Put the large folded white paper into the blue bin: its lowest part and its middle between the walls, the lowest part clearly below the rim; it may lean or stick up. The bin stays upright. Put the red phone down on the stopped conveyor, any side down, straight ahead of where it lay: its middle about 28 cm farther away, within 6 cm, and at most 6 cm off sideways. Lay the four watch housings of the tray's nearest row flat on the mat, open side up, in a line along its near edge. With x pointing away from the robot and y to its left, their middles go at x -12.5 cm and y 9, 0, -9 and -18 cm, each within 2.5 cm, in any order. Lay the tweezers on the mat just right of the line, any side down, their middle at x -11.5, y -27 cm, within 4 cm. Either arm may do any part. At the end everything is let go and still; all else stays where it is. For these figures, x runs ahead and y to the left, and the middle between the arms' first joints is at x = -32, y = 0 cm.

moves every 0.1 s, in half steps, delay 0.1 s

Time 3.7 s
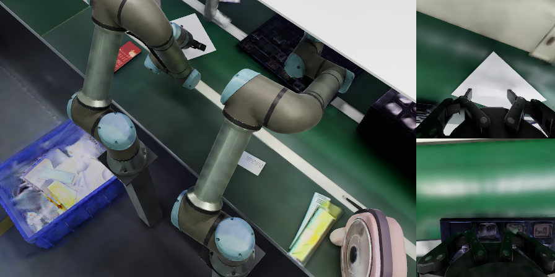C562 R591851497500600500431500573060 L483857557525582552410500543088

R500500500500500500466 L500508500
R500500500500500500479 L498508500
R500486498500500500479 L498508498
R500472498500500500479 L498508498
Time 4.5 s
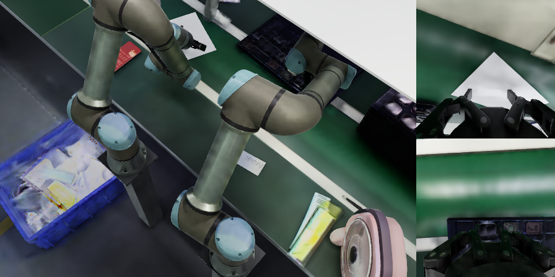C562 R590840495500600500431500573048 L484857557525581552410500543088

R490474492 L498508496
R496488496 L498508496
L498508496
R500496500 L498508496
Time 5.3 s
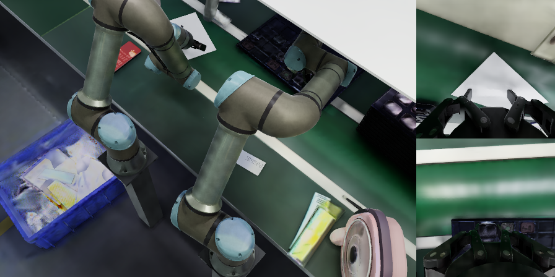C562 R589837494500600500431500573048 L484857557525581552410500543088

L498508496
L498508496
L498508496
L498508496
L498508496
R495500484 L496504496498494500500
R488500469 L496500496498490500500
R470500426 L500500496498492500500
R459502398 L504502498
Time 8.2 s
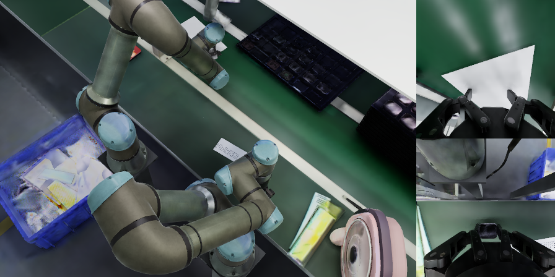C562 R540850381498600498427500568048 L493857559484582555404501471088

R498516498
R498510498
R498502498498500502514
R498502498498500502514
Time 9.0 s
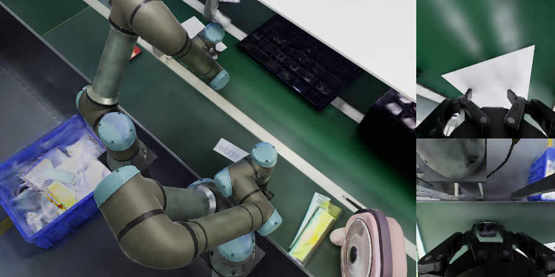C562 R540852381498600498427500568062 L493857559484582555404501471088

hold
hold
R500484500 L500488500
R502468502 L500474500500502500500
R509434516 L502474496500524500500
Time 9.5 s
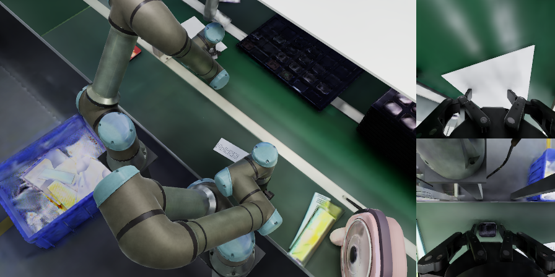C562 R539850381497600497427500568062 L493855559484582555404500471088

R512416531 L504484490500544500500
R524428571 L505498484500566500500
R531458602 L507500482500574500500
R539488636500502500500 L505502482500582500500
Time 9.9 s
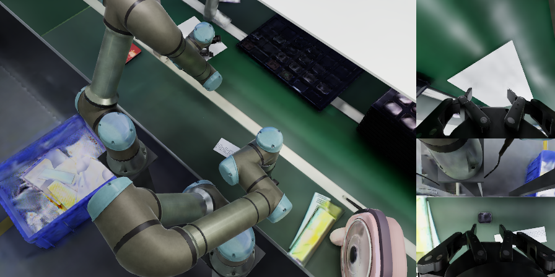C562 R543838392498600497427500568062 L494853557505582557400501507088

R543496646 L505504480500580502500
R544504654502504498500 L503504484500564502500
R546502653 L503504486500548502500
R544502652 L500508494500522500500
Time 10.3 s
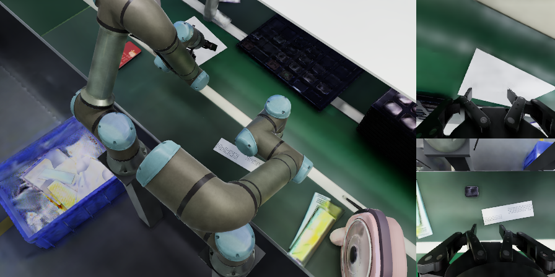C562 R551837419499600498428500570062 L495854554527582550412500548088

R544502652500502500500 L498514498500508500500
R544504652 L498514500
R544504652502504500500 L500512498
R544504652 L500506500
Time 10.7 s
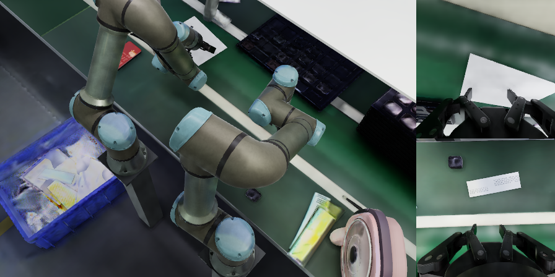C562 R560838448499600498429500570062 L495856554529582549414500551088

R544504652 L500508500
R544504652500502498500 L498506500
R544504652 L500506500
R545504650 L498504500
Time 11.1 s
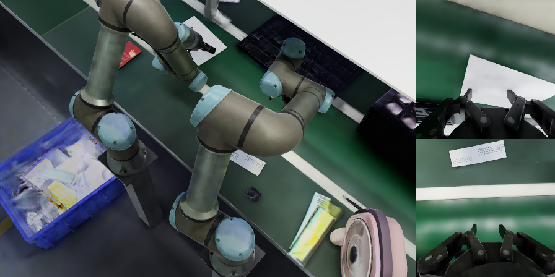C562 R568838476500600499430500571062 L495857554529582549414500551088

R544504652500502500500 L498504500
R541506642 L498504498
R537506632502504500500 L498504498
R527504593 L498504498
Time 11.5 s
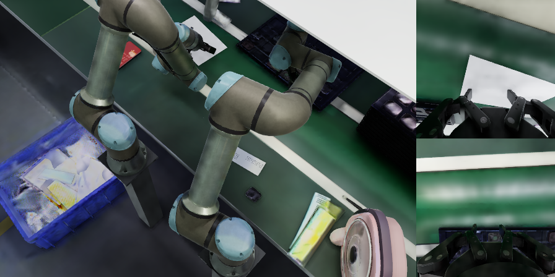C562 R576839502500600500431500572062 L495857554529582549414500551088

R519502563 L498504498
R507502524 L498504498
R503502510 L498504498
L498504498
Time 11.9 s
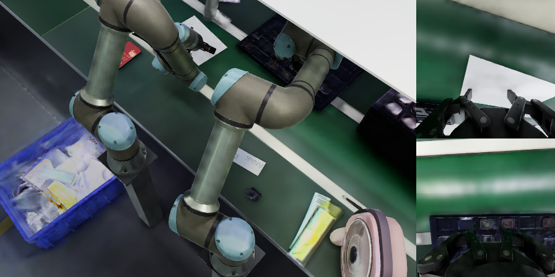C562 R579839510500600500431500573062 L495857554529582549414500551088

L498504498
L498504498
L498504498
L498504498
L498504498
L498504498
L498504498
L498504498
L498504498
L498504498
R500512502 L498502498500498500500
R502524502 L498502498500494500500
R502542504500498500500 L500502500500494500500
R502552504
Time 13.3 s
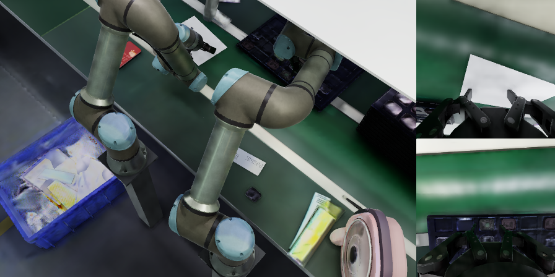C562 R579842511500600500431500573062 L495857554528582551413500549088

R500546502 L502502504498488502500
R500534500 L506502508498478502500
R500522500 L507502512498464500500
R500520500 L509502512500460500500
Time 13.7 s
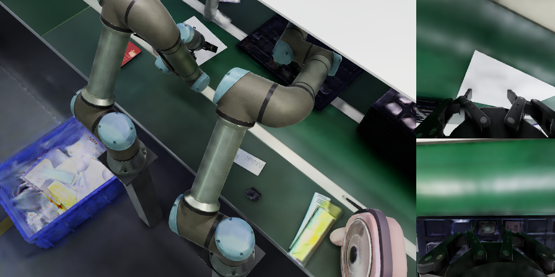C562 R579849511500600500431500572062 L496857556522582553407500538088

R500512500 L509502510500460500500
R498506498 L510502508500466500500
R500500500498498500465 L506502504500478500500
R500500500498498500465 L504502502500486500500
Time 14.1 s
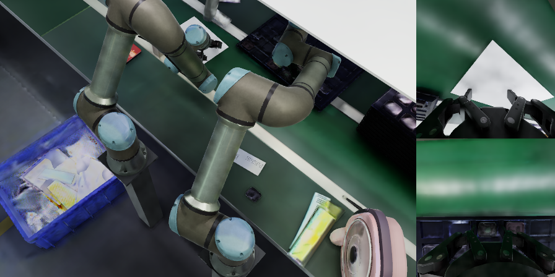C562 R579851511500600500431500572060 L497857558509582557401500516088

R500498500500500500467
R498500498500500500480
R498484498500500500479
R498470500498500500479
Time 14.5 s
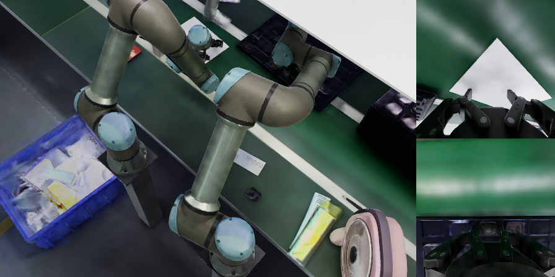C562 R579851511500600500431500572048 L497857558508582557401500514088

R496446496
R492428492
R487434487
R485450485
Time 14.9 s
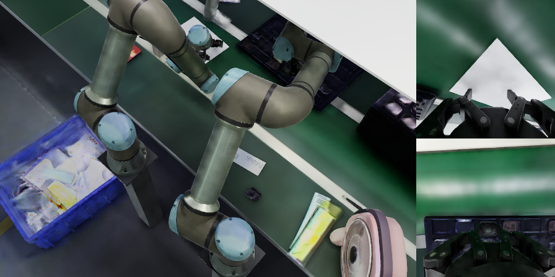C562 R578840510500600500431500572048 L497857558508582557401500514088

R490474492
R496486496
hold
hold
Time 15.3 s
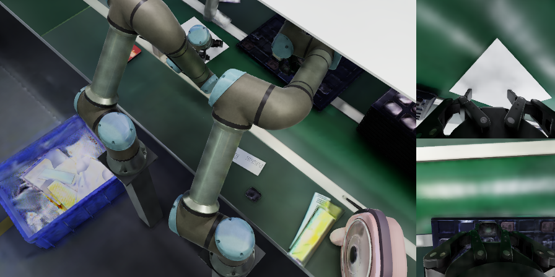C562 R576837508500600500431500572048 L497857558508582557401500514088

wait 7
R493500484 L502492490498510500500
R486500469 L505482480498518500500
R466500426 L510456460498540498500
R453500398500498500490 L512436451500552494500
R441500367 L512440455500550494500
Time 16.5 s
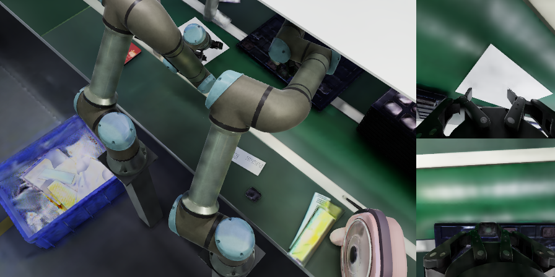C562 R571837497500600499431500572048 L499851552521582553406501535088

R439500359502496500490 L508458466500534496500
R435502353 L503480484500516500500
R433500352 L500490494
R433502352500498500490
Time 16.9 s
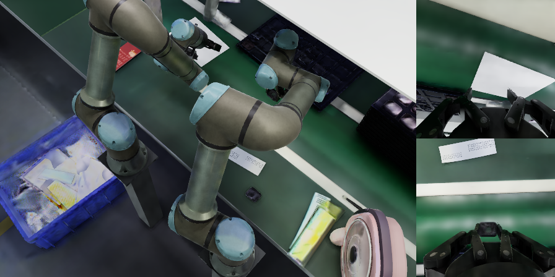C562 R559837471500600500429500571048 L500846547530582549413503549088

R433500352
R433502352
R433502352500498500490
R433502350
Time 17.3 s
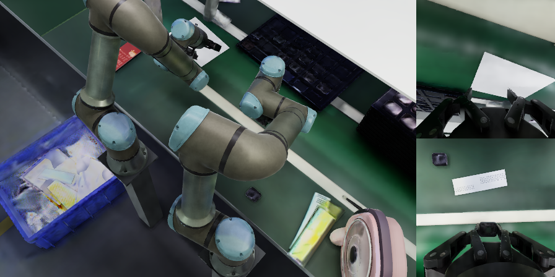C562 R546837443500600500429500570048 L500846547530582549413503549088

R433502352
R433502352500498500490
R433502352
R437506361500496500490
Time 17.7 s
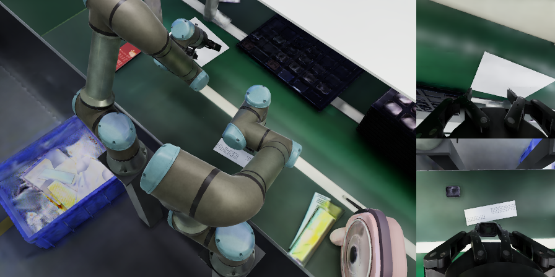C562 R534837416500600500428500569048 L500846547530582549413503549088

R441508369
R453536404
R461560432
R474572465
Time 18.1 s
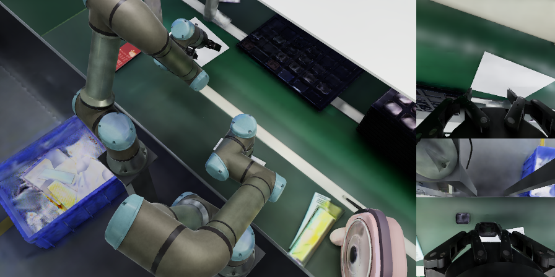C562 R525842397500600501427500568048 L500846547530582549413503549088

R481564475
R491546490
R494532494
R498514498
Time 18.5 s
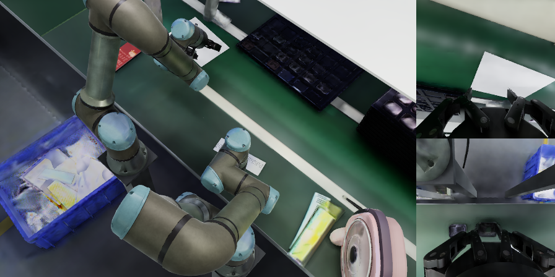C562 R522851394500600501427500568048 L500846547530582549413503549088

R498508498
R500502498498500500514
R500502498498500500514
R500500498500500500514
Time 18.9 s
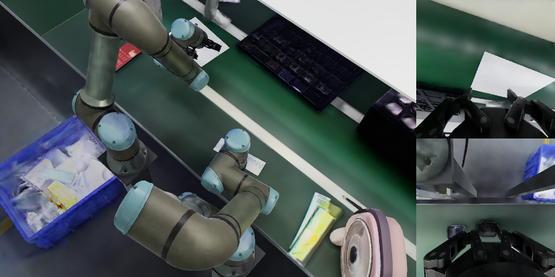C562 R522852394500600500427500568055 L500846547530582549413503549088

R500502500500500500507
R500486500
R502470502
R513426515
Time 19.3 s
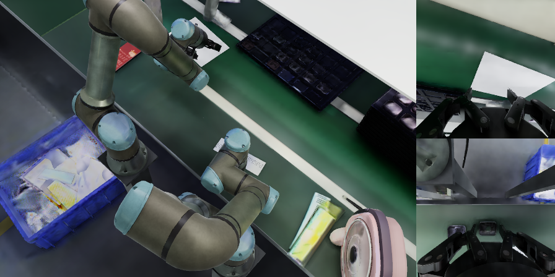C562 R522850394500600500427500568062 L500846547530582549413503549088

R523400525
R546398548
R561418563
R555450557
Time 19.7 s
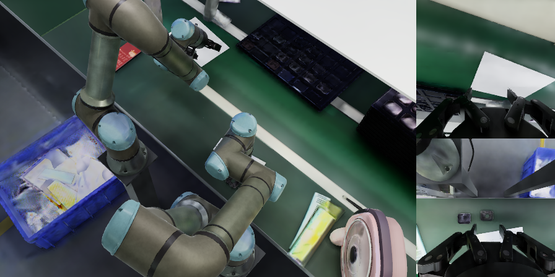C562 R529833402500600500427500568062 L500846547530582549413503549088

R538466540
R517488517
R508494508
hold
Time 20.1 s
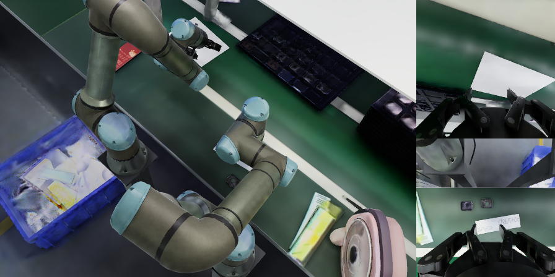C562 R534829407500600500427500568062 L500846547530582549413503549088

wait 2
L510508506500510500500
L519516513500520500500
L537532526500540500500
L548542532500552500500
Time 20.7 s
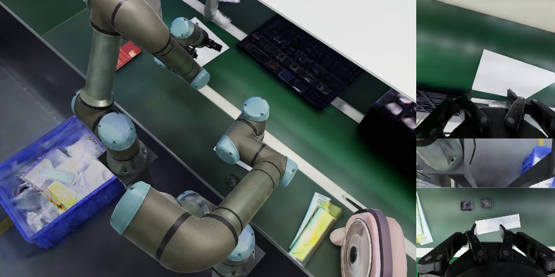C562 R534829407500600500427500568062 L504848550535582545419503558088

L545540530500550500500
L533532522498538500500
L516524509498518500500
L506522504500506500500
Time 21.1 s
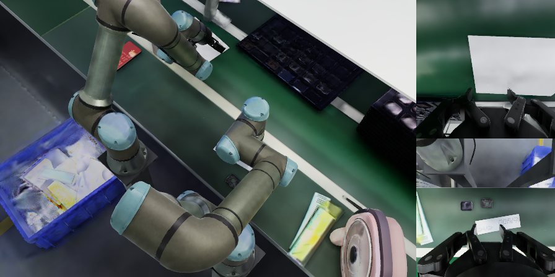C562 R534829407500600500427500568062 L511854554546582534437503578088

L498518500
L498514500
L498512498
L498510498
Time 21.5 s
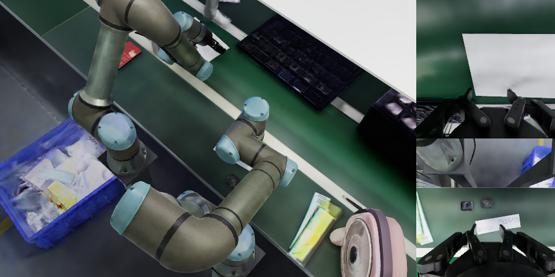C562 R534829407500600500427500568062 L511856554546582535437503577088

L498510498
L498508498
L498508498
L498506498
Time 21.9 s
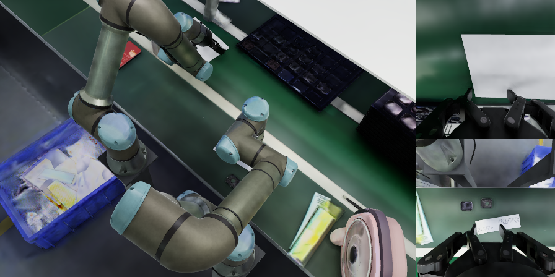C562 R534829407500600500427500568062 L511856554546582535437503577088

L498506498
L498504498
L498504498
L498504498
L500504498
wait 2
L500504500
L500504500
L500504500
L498504498
L498504498
L498504498
L500504498
L498504498
L498504498
L498504498
L500504498
L500504498
L498504498
L498504498
L498504498
L500504498
L498504498
L496504502
L494504506
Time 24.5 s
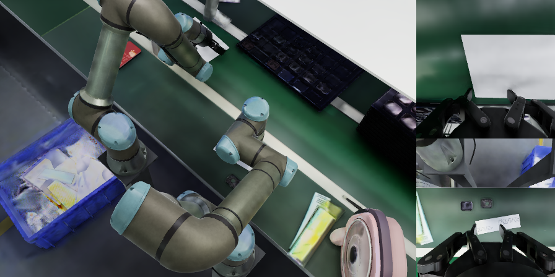C562 R534829407500600500427500568062 L511857554546581535437503577088

L492504508
L500500500
L500500500
L502500494
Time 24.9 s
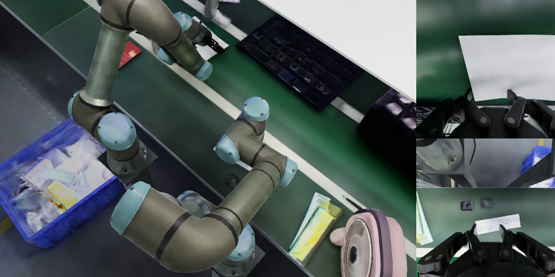C562 R534829407500600500427500568062 L510857555546582535436503577088

hold
hold
hold
hold
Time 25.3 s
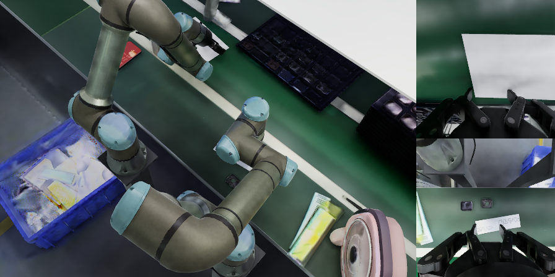C562 R534829407500600500427500568062 L510857555546582535436503577088

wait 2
L500502498
L500504498
L498504502
L494504506
L492504508
L490504509
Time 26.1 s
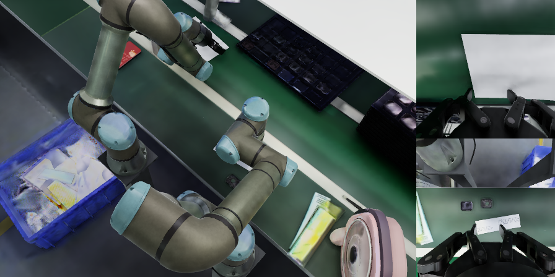C562 R534829407500600500427500568062 L510857555546581535437503577088

L490502509
L490500509
L490498509500500500493
L490498509500500500493
